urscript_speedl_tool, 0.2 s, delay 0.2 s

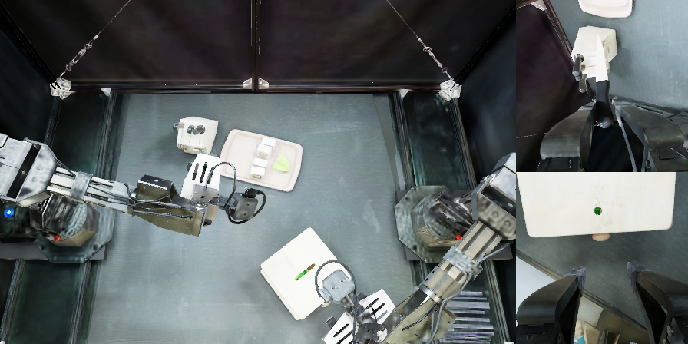R 188 887 32, -16 95 27, 81 -3 59, 40. L -123 773 316, -9 74 66, -28 62 -74, 16. Camera 1016, 1 93 37, 100 -1 0

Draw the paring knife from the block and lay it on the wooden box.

speedl(in_tool([0.000, 0.000, 0.000, 0.00, 0.00, 0.00]), a=5) # right
rq_move(84) # right
speedl(in_tool([0.096, 0.063, -0.044, -0.13, 0.35, -0.26]), a=5) # left
rq_move(255) # left
